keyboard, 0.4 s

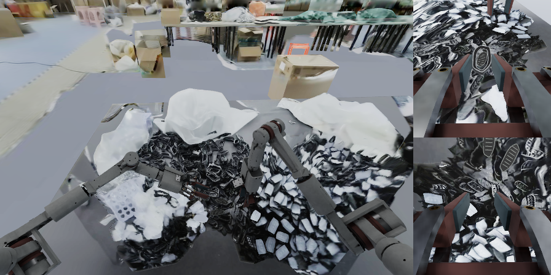R 148 670 414, -1 100 0, -20 0 98, 37. L -3 698 463, 87 48 -5, -5 -1 -100, 29. Base. Camera 785, 0 65 76, 100 -1 0

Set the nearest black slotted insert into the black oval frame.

R> a4 f2 w2 x1 L> d4 f5 s105 q2 x6
